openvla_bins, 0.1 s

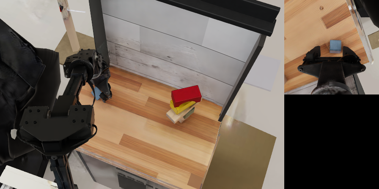R -109 -13 915, 5 41 91, -63 -69 35, 55. Camera 862, 0 -43 -90

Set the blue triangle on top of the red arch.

127 129 129 127 129 129 255
